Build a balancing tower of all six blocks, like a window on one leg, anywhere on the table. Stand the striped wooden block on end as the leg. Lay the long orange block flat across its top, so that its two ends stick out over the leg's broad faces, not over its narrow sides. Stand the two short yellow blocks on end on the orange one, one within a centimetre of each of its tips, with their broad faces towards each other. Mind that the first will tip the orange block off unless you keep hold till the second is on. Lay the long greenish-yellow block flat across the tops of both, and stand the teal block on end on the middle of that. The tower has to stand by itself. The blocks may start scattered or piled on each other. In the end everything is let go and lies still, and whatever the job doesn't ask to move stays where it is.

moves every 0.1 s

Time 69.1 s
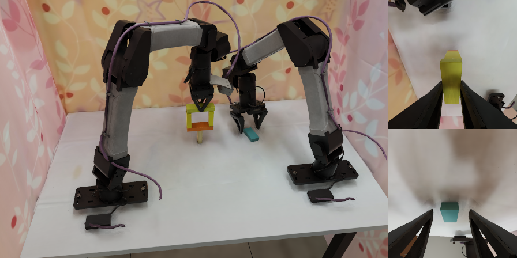C540 R551679464512595470594499535062 L507646456501600500513500401028

R502505495 L498502498
R500502497
hold
hold
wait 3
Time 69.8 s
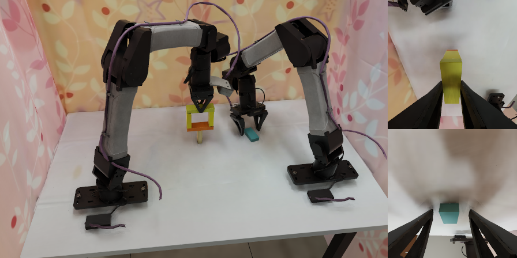C540 R551680463514594469593498536062 L507647455500600500513500401028

R500500500500500501460 L499500499500500501539
R500500500500500501460 L499500499500500501539
R500500500500500501470 L499489500500500500526
R500500501500500500483 L499477500
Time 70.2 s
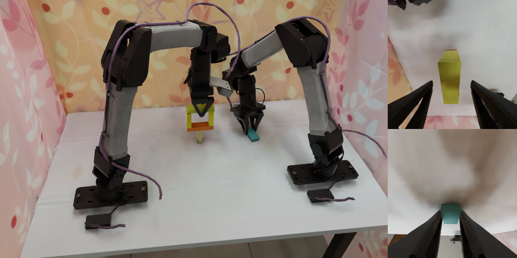C540 R551680463513594468594499535029 L507646455500600499513499401065

R499489501501500501483 L487464499
R499479501501500501483 L476456498
R494462500503498501490 L451464493
R488446499505497502490 L433471491
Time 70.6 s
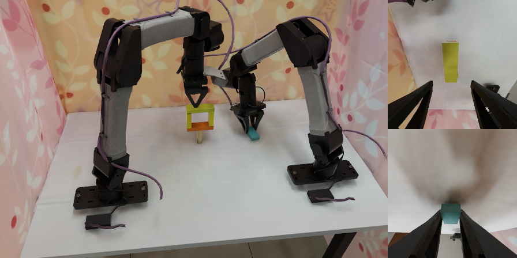C540 R551677463513594469593499536029 L499636454501600500515500401065

R475431497509493504490 L425482489
R469425493511491505490 L428489488499502502500
R466425489513488506490 L439494490499504501500
R466426488515487506490 L445495492499505501500
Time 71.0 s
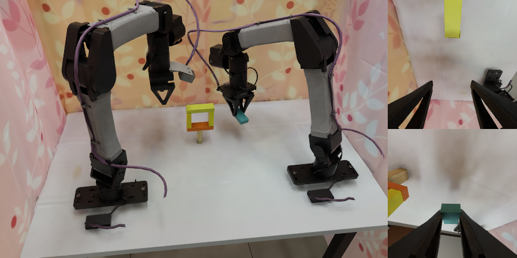C540 R537656461507598482588503548029 L476633451501600500518500402065

R471436490520482510490 L452496493499506501500
R475445494525479514490 L457495493499506501500
R482457498527476518490 L465496493499506501500
R481466504529473523490 L470496494499505501500
